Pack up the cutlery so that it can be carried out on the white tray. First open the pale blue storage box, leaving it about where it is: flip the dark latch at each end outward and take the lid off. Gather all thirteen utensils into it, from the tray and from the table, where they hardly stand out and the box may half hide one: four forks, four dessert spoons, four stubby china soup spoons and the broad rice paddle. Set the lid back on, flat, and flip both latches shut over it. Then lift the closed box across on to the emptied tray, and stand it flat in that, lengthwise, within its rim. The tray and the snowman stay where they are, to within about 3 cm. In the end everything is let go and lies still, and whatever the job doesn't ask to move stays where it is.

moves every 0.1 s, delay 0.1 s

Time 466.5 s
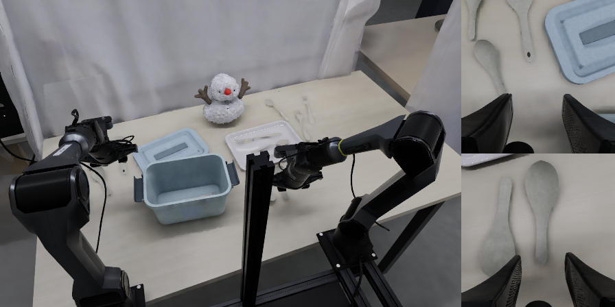C546 R542698403496593536599499514041 L411678410491589545597497526048

L469566495498466500500
L485545498500479500500
L495524501501490500500
L501508503
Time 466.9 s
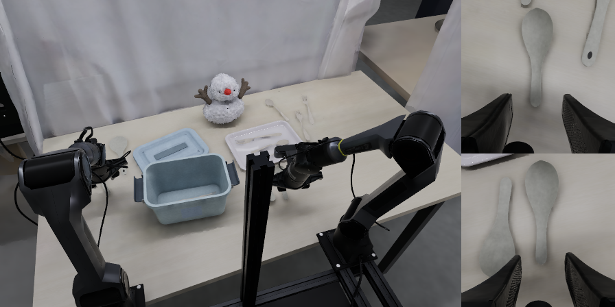C546 R542698403496593536599499514041 L400695407476590536581499558048

L502505502
L503505502
L503505502
L503505501
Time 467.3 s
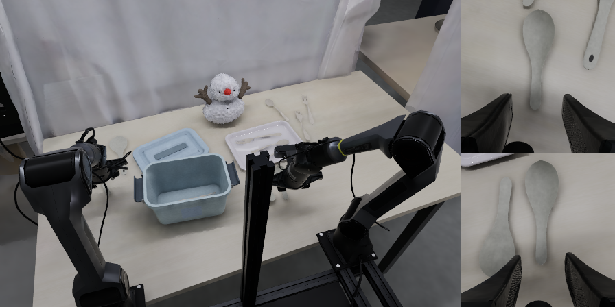C546 R542698403496593536599499514041 L400696407475590537581498559048

L502503500
L501502499
hold
hold
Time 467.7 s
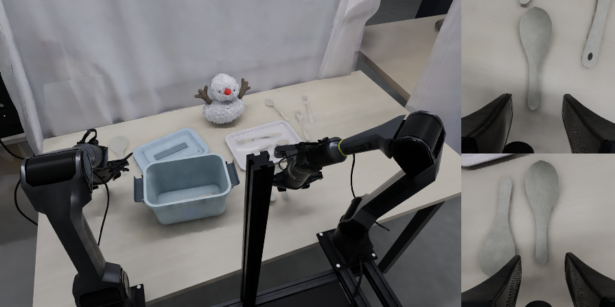C546 R542698403496593536599499514041 L400697407475590537581499558048

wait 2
R499515502500501500495 L498512504500499500500
R499531505500502500495 L496524508500497500500
R498535506 L495530509
R498531506 L495529509
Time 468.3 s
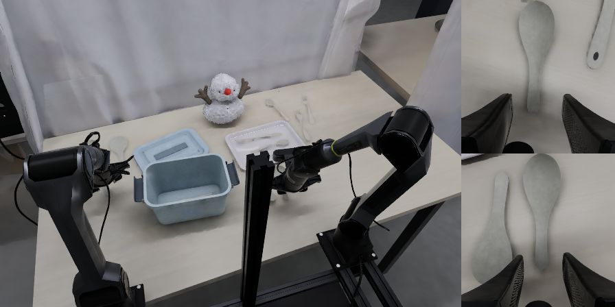C546 R542704403497593536599497514037 L400702408475590536580499559048

R499520505 L496521508
R500514503 L496516507
R501507502 L496510505
R503503502 L496506503
